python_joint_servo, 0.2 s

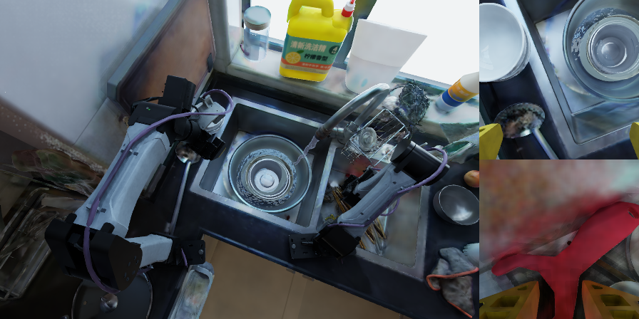R joints -47 144 29 63 2 1, 224 -475 29, 40 -47 -79, -75 -67 2, 30. L joints -17 84 74 -59 12 26, 306 102 373, 28 -30 -91, -71 -70 1, 94. Camera -6 16 969, 37 -1 -93, -6 -100 -1
right.servo_j([-0.812, 2.517, 0.512, 1.100, 0.038, 0.009])
right.gripper.move(0.030)
left.servo_j([-0.300, 1.467, 1.300, -1.030, 0.202, 0.453])
left.gripper.move(0.094)

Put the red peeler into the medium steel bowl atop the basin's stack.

right.servo_j([-0.827, 2.568, 0.528, 1.083, 0.010, 0.011])
right.gripper.move(0.031)
